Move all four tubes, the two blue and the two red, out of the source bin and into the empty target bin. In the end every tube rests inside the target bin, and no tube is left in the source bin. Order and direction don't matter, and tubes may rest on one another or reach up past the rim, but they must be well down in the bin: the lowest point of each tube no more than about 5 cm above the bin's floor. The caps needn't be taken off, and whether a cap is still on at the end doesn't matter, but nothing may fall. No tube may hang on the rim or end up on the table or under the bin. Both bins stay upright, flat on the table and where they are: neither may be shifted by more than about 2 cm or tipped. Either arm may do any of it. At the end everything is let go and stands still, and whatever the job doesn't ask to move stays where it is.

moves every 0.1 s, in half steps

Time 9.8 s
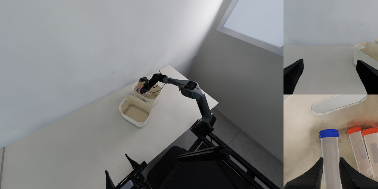C555 R500687389448586498561538569030 L470643253440511579580506560099

R502346504529462507490
R491352482533454507490
R480364458536452508490
R464394431536450508490
R451418411536448508490
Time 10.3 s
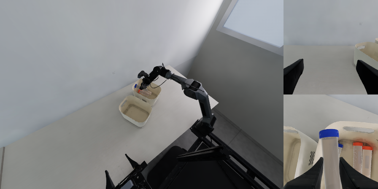C555 R497667384447585499537524590030 L470643253440511579580506560099

R446440402537448510490
R446454402537450510490
R445468407539452509490
R443476413539452509490
R443488413538450507490
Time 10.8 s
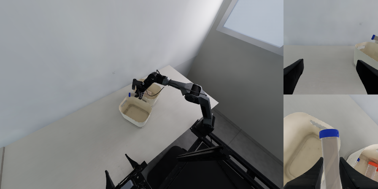C555 R486666364447585498502504600030 L470643253440511579580506560099

R444496414537450506490
R447516420535450502490
R448536423534452500490
R458562450531452499490
R466578470531450499490
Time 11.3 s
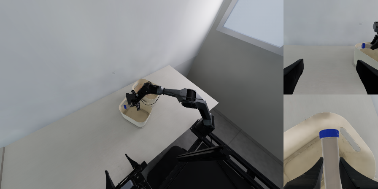C555 R477676347451587497466484593030 L470643253440511579580506560099

R478600489529448499490
R486614503528450497490
R486614503522460500490
R483606502515472503490
R483580502508486507490
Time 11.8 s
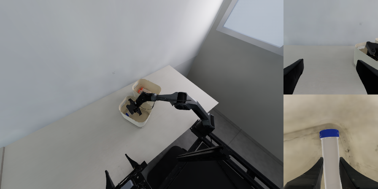C555 R477701347457590496440475576030 L470643253440511579580506560099

R483558502505494509490
R485522501502498508490
R488508499501500506490
R495506498
R496506497
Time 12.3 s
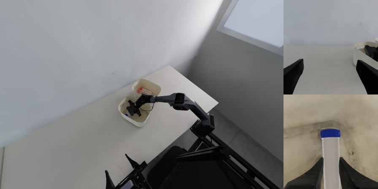C555 R475707347454589497440472575029 L470643253440511579580506560099

R499506498499500503514
R498506496499500503512
R499504498498500501509
R497494499
R497494499
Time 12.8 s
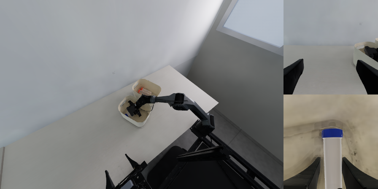C555 R475709347454589496440472575040 L470643253440511579580506560099

R497494499
R498494501
R500494500
R500494500
R499496498
R499496498
R500496500
R500496500
R500496500
hold
R498496501
hold
R498496501
hold
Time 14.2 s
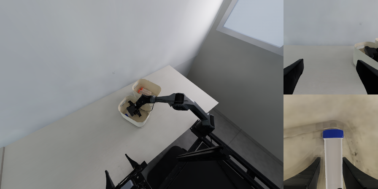C555 R475709347454589496440473575040 L470643253440511579580506560099

hold
R500462500
R500428500
R503390501
R503362505504502503500
R515352519504516503491
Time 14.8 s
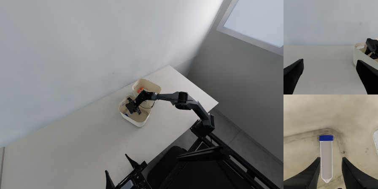C555 R475693347454589496440472575038 L470643253440511579580506560099

R527352531504530500491
R544366554504540498495
R555378575504546495500
R571402601504550495500
R579422617504554495500
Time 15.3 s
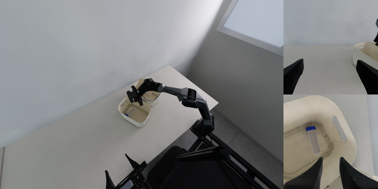C555 R482669356456589508458471586032 L470643253440511579580506560099

R587448626504554495500
R587468631504556495500
R588492633504556495500
R588512630504556495500
R585540623504554495500
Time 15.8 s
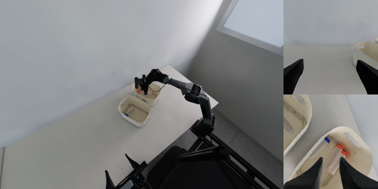C555 R500665384467591527496470595032 L470643253440511579580506560099

R579560617504554495500
R559588600507552496500
R546614584507550496500
R522628547504544495500
R502630517504540495500
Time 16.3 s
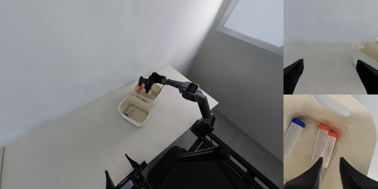C555 R511684400483591538527467590032 L470643253440511579580506560099

R493608504504530498500
R489588497504522500500
R493554499504512500500
R496526502504506500500
R500510504
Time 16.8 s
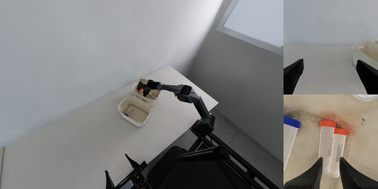C555 R510697399489590541538465586032 L470643253440511579580506560099

R500506504
R500506504
R500506504
R499506503
R501506502
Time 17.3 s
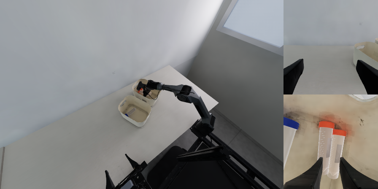C555 R510697399489590542538464585032 L470643253440511579580506560099

R500504500
hold
hold
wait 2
R506500495498498501500
R510500488496496500500
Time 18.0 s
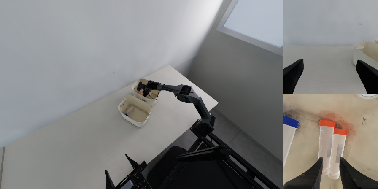C555 R510699399490590542537465586032 L470643253440511579580506560099

R508516489496496502500
R502518495
R496520502
R496518505
R498520505
